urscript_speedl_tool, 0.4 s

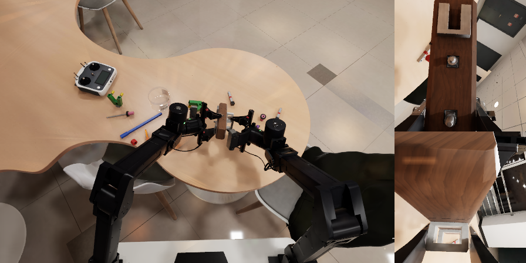R 120 728 426, -73 29 62, 11 -84 53, 43. L 81 727 431, 91 29 30, 11 -86 50, 52. Camera 877, -1 88 48, 100 1 0

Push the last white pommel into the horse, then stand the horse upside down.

speedl(in_tool([0.001, -0.001, 0.000, 0.00, 0.00, 0.00]), a=5) # right
rq_move(97) # right
speedl(in_tool([-0.008, 0.001, 0.003, 0.00, -0.01, 0.01]), a=5) # left
rq_move(137) # left
